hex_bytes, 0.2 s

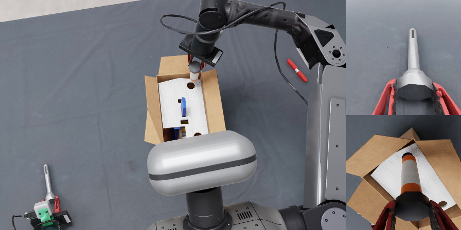R 62 978 533, -11 99 -7, 86 6 -51, 33. L -383 1266 208, -25 42 88, 96 0 27, 33. Camera 1287, 0 93 37, 100 0 0

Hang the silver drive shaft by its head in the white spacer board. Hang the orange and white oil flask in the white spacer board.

8277D187F7BB72E8D3FE7800800800800800800FFF
